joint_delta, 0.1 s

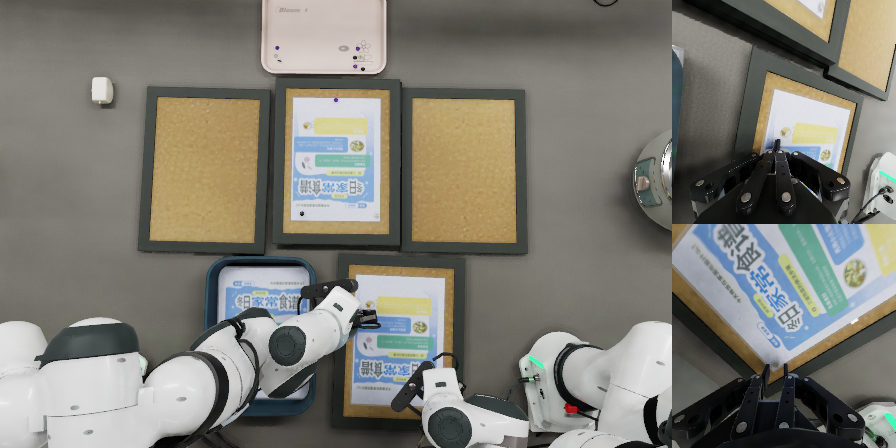R joints 69 -1 37 -167 26 158 30, -88 -244 36, -12 -15 -98, 78 -63 0, 26. L joints -76 31 -10 -133 -36 191 -57, 111 -67 26, 8 -42 -90, 17 -89 43, 0. Camera 209 -1 1267, 9 0 -100, 0 -100 0

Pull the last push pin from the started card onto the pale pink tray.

R502498500500504499496499 L500507500502501502500501
